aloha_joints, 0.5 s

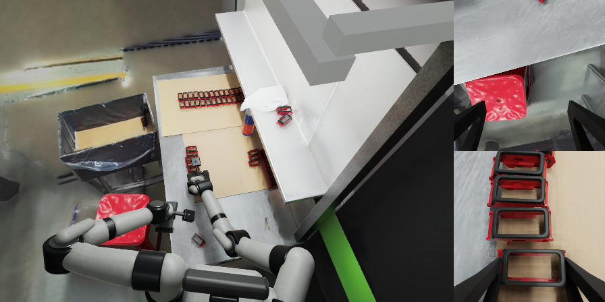R joints -2 -40 -16 -54 -22 39 13, 555 177 21, 63 22 -75, 32 -95 -1, 55. L joints -71 82 -94 -133 2 42 -49, 271 248 139, -2 2 -100, -100 -2 2, 76. Camera -87 8 1256, 55 2 -84, 8 -100 3
[-1.242, 1.427, -1.637, -2.316, 0.027, 0.739, -0.861, 0.84, -0.029, -0.700, -0.281, -0.947, -0.386, 0.686, 0.222, 0.61]

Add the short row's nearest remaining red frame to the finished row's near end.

[-1.242, 1.427, -1.637, -2.316, 0.027, 0.739, -0.861, 0.84, 0.032, -0.665, -0.402, -1.154, -0.335, 0.851, 0.232, 0.91]
